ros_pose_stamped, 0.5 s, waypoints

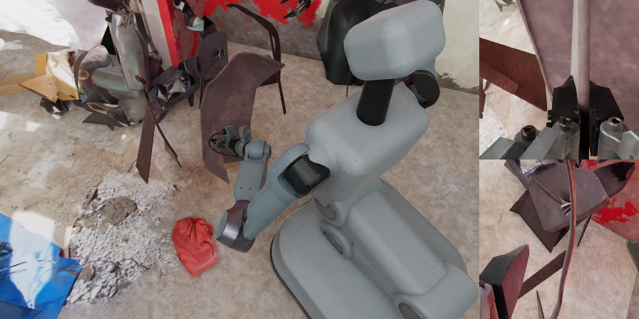R 711 -336 557, 53 57 -63, 85 -41 34, 70. L 512 190 229, 82 23 -53, -3 -90 -43, 5. Camera -229 570 1460, 41 -29 -86, -58 -81 0
right_pose: {position: {x: 0.7107, y: -0.3362, z: 0.5565}, orientation: {x: -0.723, y: -0.539, z: -0.425, w: 0.079}}
right_gripper: {position: 0.0701}
left_pose: {position: {x: 0.5117, y: 0.1902, z: 0.2295}, orientation: {x: -0.867, y: 0.112, z: -0.448, w: 0.188}}
left_gripper: {position: 0.0050}

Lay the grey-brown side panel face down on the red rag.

right_pose: {position: {x: 0.7106, y: -0.3362, z: 0.5567}, orientation: {x: -0.723, y: -0.538, z: -0.425, w: 0.079}}
right_gripper: {position: 0.0711}
left_pose: {position: {x: 0.4015, y: 0.3420, z: 0.2180}, orientation: {x: -0.915, y: 0.242, z: -0.216, w: 0.242}}
left_gripper: {position: 0.0000}
